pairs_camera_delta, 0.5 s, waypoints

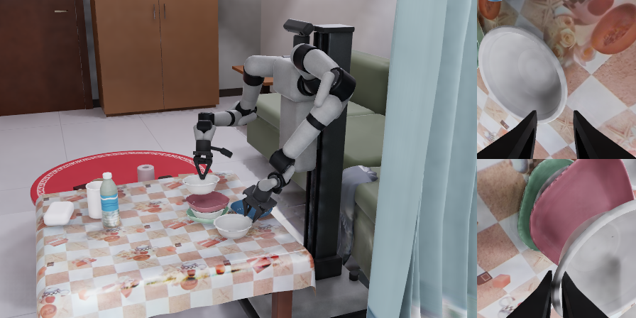R -133 66 1974, -2 100 -8, -4 -8 -100, 8. L 41 191 1760, -34 78 53, 74 57 -35, 32. Camera 873, 0 -94 -34

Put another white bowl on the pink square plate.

R: position x=+7 y=+4 z=-5 rotation rx=+0.5 ry=-3.9 rz=-1.3 grip=-8 | L: position x=+2 y=+5 z=-6 rotation rx=+0.3 ry=+3.8 rz=+1.6 grip=+1
